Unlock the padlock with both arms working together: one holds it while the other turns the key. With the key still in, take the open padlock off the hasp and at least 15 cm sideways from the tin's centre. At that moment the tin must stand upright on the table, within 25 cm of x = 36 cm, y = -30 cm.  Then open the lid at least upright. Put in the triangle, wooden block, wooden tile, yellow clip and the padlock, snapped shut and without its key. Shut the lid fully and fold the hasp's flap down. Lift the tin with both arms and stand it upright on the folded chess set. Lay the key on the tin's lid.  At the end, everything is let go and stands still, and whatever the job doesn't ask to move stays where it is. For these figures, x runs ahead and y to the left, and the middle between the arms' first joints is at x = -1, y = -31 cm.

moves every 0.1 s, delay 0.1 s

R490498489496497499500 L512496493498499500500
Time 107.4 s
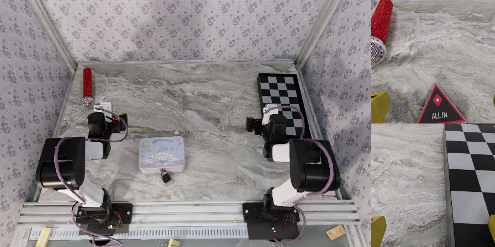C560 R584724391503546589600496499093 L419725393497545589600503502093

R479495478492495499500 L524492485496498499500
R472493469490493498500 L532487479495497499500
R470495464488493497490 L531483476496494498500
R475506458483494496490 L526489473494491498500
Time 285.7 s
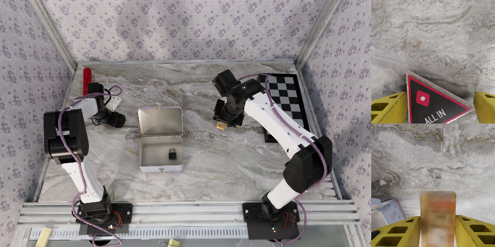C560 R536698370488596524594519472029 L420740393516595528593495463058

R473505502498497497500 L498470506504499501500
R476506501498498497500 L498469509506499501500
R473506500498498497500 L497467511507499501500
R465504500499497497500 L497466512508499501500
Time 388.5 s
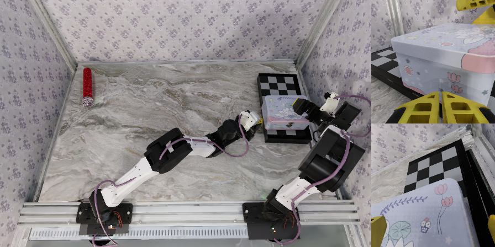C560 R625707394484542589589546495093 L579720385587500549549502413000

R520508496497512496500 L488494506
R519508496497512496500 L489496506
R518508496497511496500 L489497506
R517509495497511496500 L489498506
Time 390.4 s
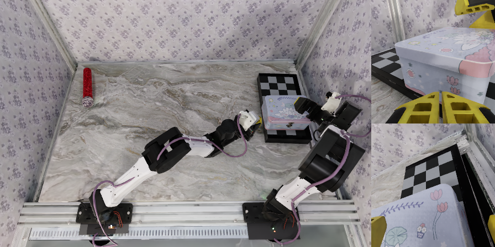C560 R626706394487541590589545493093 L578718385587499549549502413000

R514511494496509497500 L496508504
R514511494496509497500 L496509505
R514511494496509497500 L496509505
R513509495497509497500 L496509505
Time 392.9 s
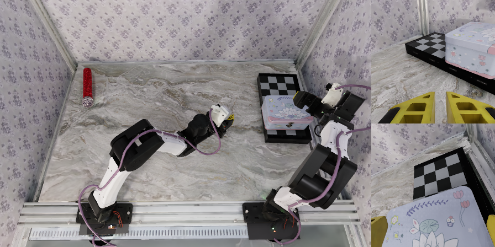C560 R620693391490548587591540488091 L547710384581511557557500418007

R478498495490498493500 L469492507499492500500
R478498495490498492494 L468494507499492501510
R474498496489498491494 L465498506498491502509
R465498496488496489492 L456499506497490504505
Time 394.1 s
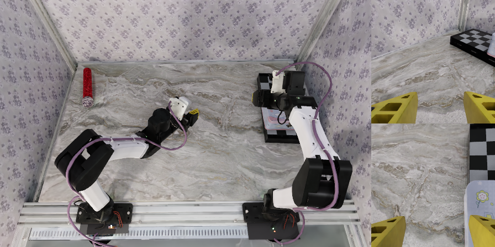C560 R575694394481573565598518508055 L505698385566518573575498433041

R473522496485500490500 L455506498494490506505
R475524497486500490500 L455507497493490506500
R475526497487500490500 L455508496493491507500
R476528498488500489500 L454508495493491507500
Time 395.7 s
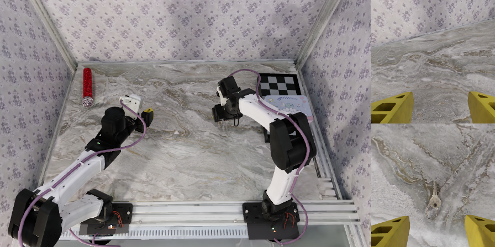C560 R541726393488593534597504522049 L461691379540533585591498458048

R502507507501502496500 L498508500498501504500
R502509506500502495500 L499508500498501504500
R502511505500502495500 L500508500498502504500
R502512505500502495500 L500508500499502504500
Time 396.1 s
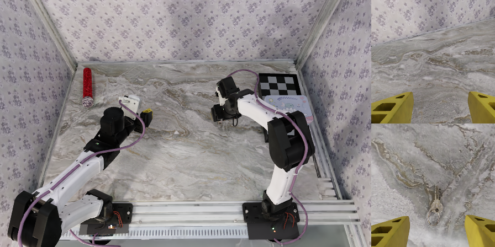C560 R540727394488593535597504522049 L460691379539534585591499459048

R503509505500502495500 L501507501499502504500
R505507504500503495500 L501507501499502503500
R505506503500503495500 L501506501499501503500
R505505503500502496500 L501507501499501503500
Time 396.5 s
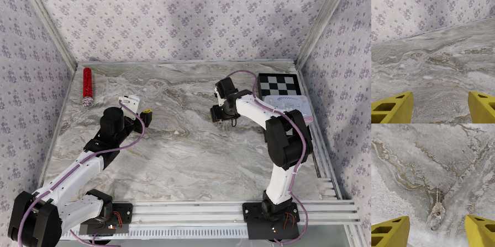C560 R539729395488593535597504522049 L460691379539534585591499458048

R505505503500502496500 L501506501499501503500
R505505502499502496500 L501506501499501503500
R505506502499502495500 L501506501499501503500
R505506501499502495500 L501506501499501503500
R505506501499502495500 L501506501499501503500
R505505502499502496500 L501506501499501503500
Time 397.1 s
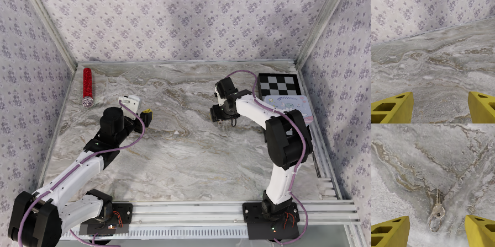C560 R539729395488593535597504522049 L460691379539534585591499458048

R505505502499502496500 L501506501499501503500
R506505502499502495500 L501506501
R506505502499502495500 L501506501
R506505502499502495500 L501506501
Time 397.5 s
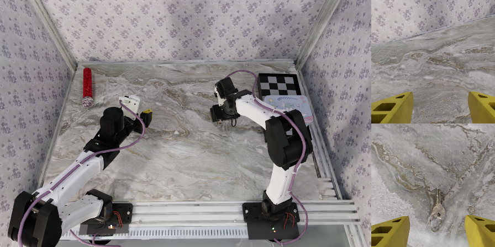C560 R539729395488593535597504522049 L460691379539534585591501458048

R506505502499502495500 L501506501
R505505502499502496500 L501506501
R505504501499502496500 L501506501
R503501501500502497500 L501506501
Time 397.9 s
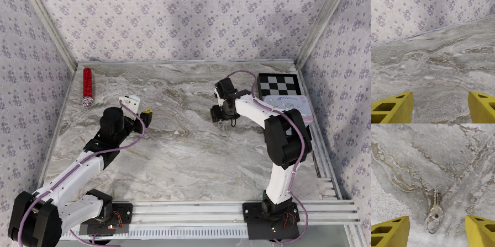C560 R540730395490593535598502522049 L460691379539535585591501458048

R502499501 L501505501
R502499500 L501503500
hold
hold
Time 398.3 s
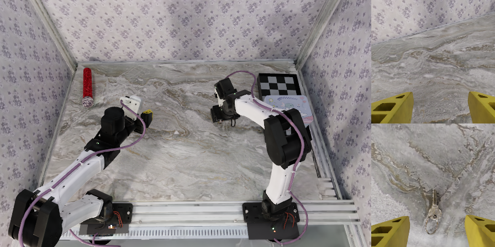C560 R540730395491593535598501521049 L460693379539536585591501458048

hold
hold
hold
hold
hold
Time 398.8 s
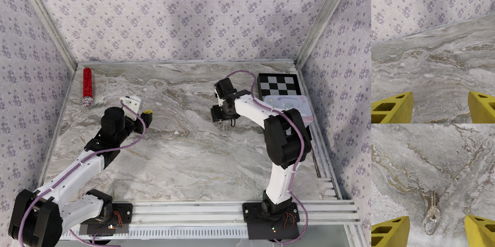C560 R541730396492593536598501520049 L460693379539536585591501458048

R501501498
R501502498
R501502498
R501502498
R500502498
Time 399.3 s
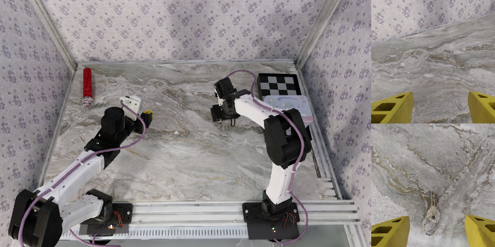C560 R541730396492593536598500520049 L460693379539536585591501458048

R500508497
R500514496499499500500
R500520495
R501523495
R500524497
R499521499500499501495
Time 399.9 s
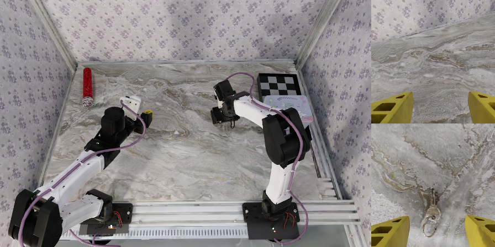C560 R541733394493594534598500520049 L460693379539536585591501458048

R498519502501499501495
R498518501
R499514500
R499511499
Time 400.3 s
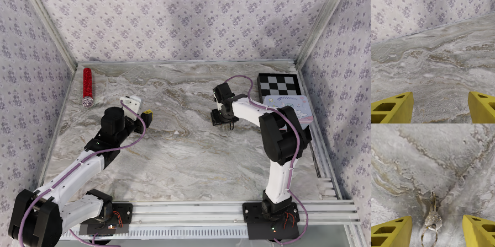C560 R541738395493594534598500520045 L460693379539536585591501458048

R499508499
R500507499
R500508498501499501495
R500508498501499501495
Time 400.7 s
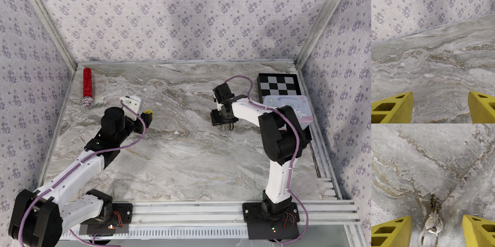C560 R541738395493594534598500520044 L460693379539536585591501458048

R500508497500499501492
R500507498500499501492
R500506498500499501492
R500507498500499501492
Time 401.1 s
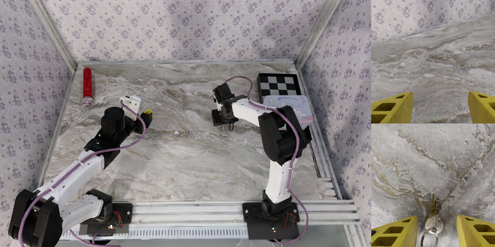C560 R541738395493594534598500520033 L460693379539536585591501458048

R500507498500499501492
R500507498500499501492
R500506498500499501492
R500507498500499501492
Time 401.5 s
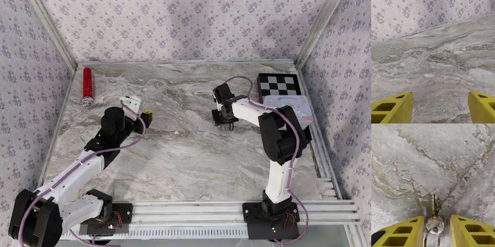C560 R541738395493594534598500520021 L460693379539536585591501458048

R500506498500499501492
R500506498500499501493
R500506498500499501495
R500506497500499501495
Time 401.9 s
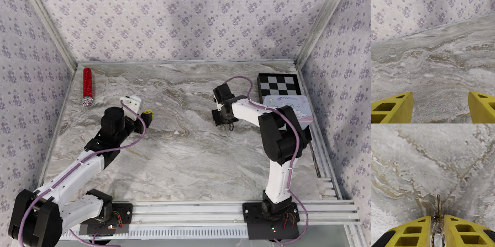C560 R540738395493594535598500520009 L460693379539536585591501458048

R500506497500499500495
R500505497
R500505498
R500505498
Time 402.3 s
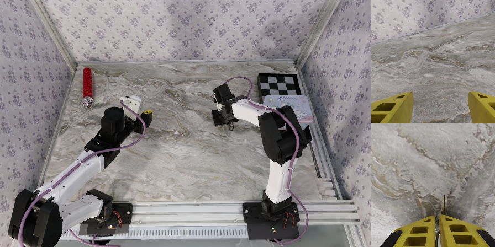C560 R541739395493593535598500520002 L460693379539536585591501458048

R500505498
R500505498
R500505498
R500505498
R501505497
R501505496
R501505495
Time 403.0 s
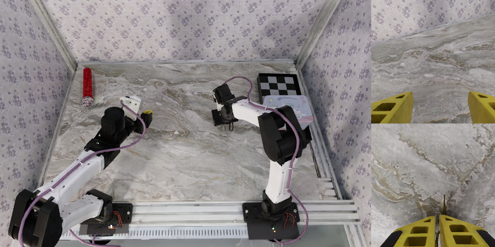C560 R540739396492593536598500520002 L460693379539536585591501458048

R502493494
R502480494
R502473493
R501466495
R500464497
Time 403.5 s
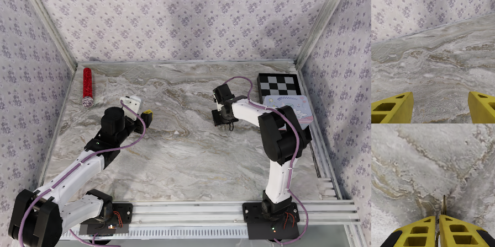C560 R541738395493594534598500520002 L460693379539536585591501458048

R499462500
R499466501503499502500
R499470501503499502500
R499473502503499502500
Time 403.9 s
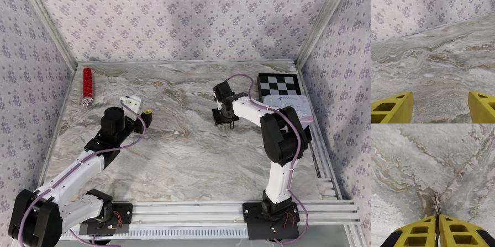C560 R541735394494594532598499520002 L460693379539536585591501458048

R499474502503499502500
R498474502503499502500
R498474503503499502500
R498474503503499502500
R498474503503499502500
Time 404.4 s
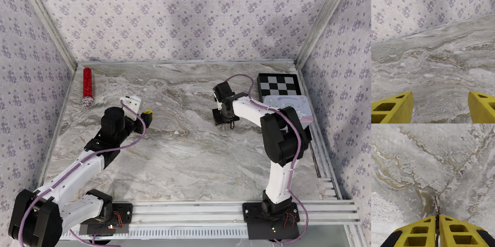C560 R541735394494595532598499520002 L460693379539536585591501458048

R498474504503499502500
R498474504504499502500
R498474504504499502500
R498474504504499502500
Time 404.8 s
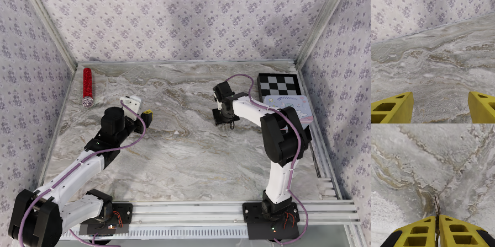C560 R541735394494595532598499520002 L460693379539536585591501458048

R498474504504499502500
R498474504504499502500
R498474504504499502500
R498474504504499502500
R498477504503499502500
R498485502
R500495499
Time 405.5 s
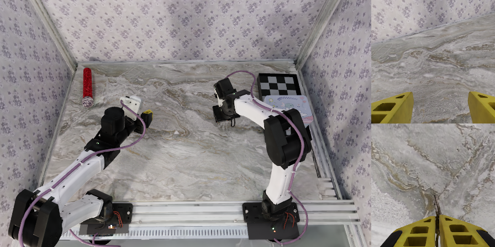C560 R541730395493593535598500521002 L460693379539536585591501458048

R501502497
R501503497
R500502498
R500502499
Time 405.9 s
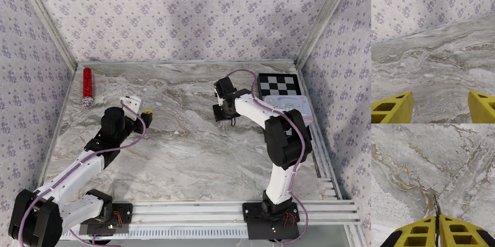C560 R541728395493593535598500521002 L460693379539536585591501458048

R500502499
R500502499
R519489498499501501500
R537476497499503501500
R552463497500505501500
R559458496500506501500
R557460494498504501500
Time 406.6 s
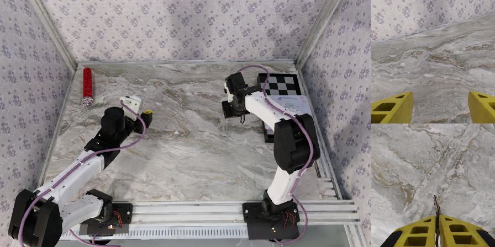C560 R552720395495593537599499516002 L460693379539536585591501458048

R554464492497503501500
R554467490496502501500
R553468489495502501500
R548475489496502501500
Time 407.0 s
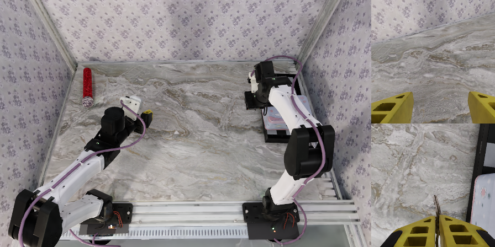C560 R572707395498592538600499508002 L460693379539536585591501458048

R542482490496501502500
R537489489496500502500
R537493491497501502500
R538497494498501502500
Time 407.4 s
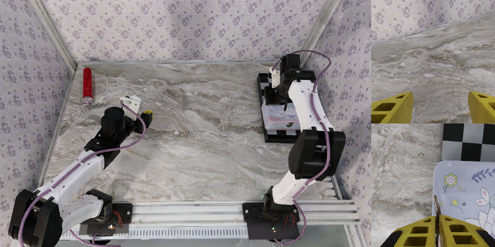C560 R588699394500593537600498504002 L460693379539536585591501458048

R536501495498501503500
R532508497498501503500
R527514500498500503500
R522518501497500503500
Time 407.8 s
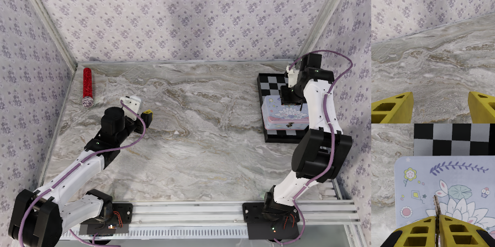C560 R601697392502593538600498499002 L460693379539536585591501458048

R515524503497499503500
R510527504497499504500
R507528505498499504500
R506528505499500504500
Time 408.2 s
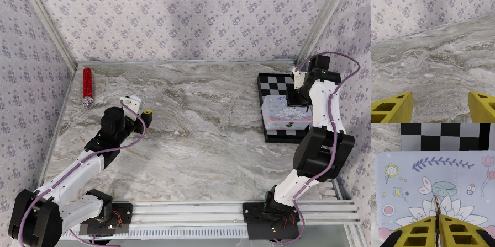C560 R606699391503593536600498499002 L460693379539536585591501458048

R504529506499500503500
R503528507499500503500
R503527507
R503527507
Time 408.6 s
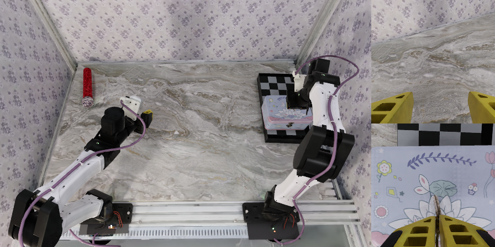C560 R606702390502593536600498499002 L460693379539536585591501458048

R502526506499500503500
R502523506499500503500
R502521506499500503500
R502520506499500503500
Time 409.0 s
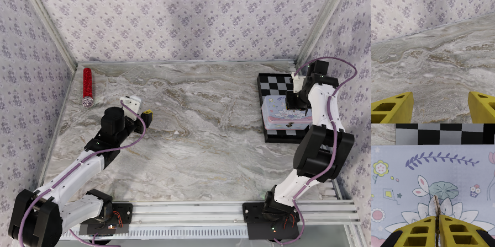C560 R607704391502593536600498499002 L460693379539536585591501458048

R502520505498500503500
R502520505498500503500
R502520505498500503500
R502519505499500503500
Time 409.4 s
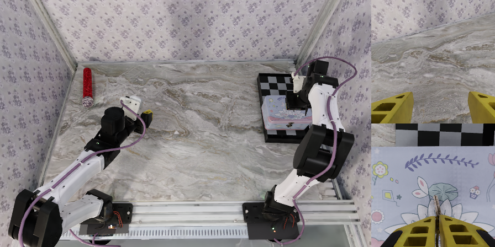C560 R607704391502593536600498499002 L460693379539536585591501458048

R502519504499500503500
R502519504499500503500
R501519504498500503500
R502518504499500503500
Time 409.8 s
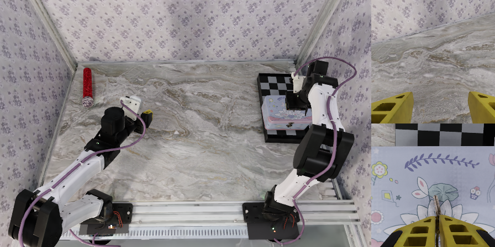C560 R607704391502593536600498500002 L460693379539536585591501458048

R502518504499501503500
R502518504499501503500
R502518504498501503500
R502518504498501503500
R501518504498501504500
R502518504498500503500
R502518504498500503500
R501518504498501503500
R502518504498501504500
R502518504498501503500
R502517504499501503500
R502517504499501503500
R502517504498501503500
R501517504498501503500
R502517504499501503522
R502517504499500503522
R502517504498500503514
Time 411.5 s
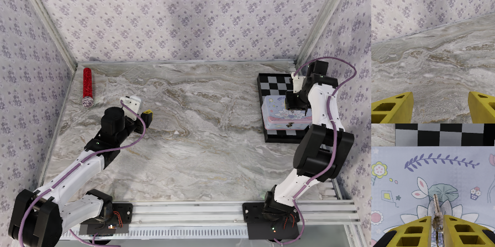C560 R607704391502593536600498500016 L460693379539536585591501458048

R501517504499501503500
R501517504498501503500
R502517504499501503500
R502517504499501503500
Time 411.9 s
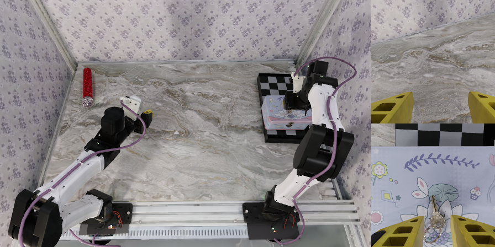C560 R607704391502593536600498500022 L460693379539536585591501458048

R501517504498500503500
R501506502499501503500
R501494501500501503500
R501487495503502503500
R500481490505502503500
R498483478510503503500
R495487470513504503500
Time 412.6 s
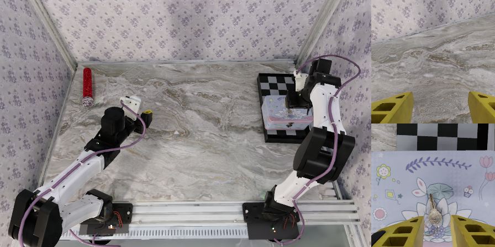C560 R607699390503592540600497499022 L460693379539536585591501458048

R493496464516505502500
R495497470521505502500
R498499486517504502500
R500498492518504502500
